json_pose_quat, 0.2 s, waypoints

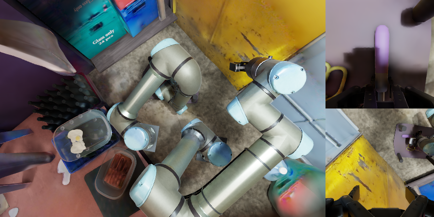R 390 -219 686, 46 4 -89, -16 99 -4, 87. L 385 71 42, 0 0 -100, -99 -11 1, 25. Camera 86 10 1391, 10 10 -99, 17 -98 -9
{"right": {"position": [0.390, -0.219, 0.686], "rotation": [0.238, -0.082, 0.968, -0.002], "gripper": 0.087}, "left": {"position": [0.385, 0.071, 0.042], "rotation": [0.003, 0.744, -0.668, 0.000], "gripper": 0.025}}

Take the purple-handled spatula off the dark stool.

{"right": {"position": [0.392, -0.211, 0.673], "rotation": [0.233, -0.100, 0.967, -0.002]}, "left": {"position": [0.385, 0.071, 0.049], "rotation": [0.003, 0.744, -0.668, -0.001], "gripper": 0.000}}
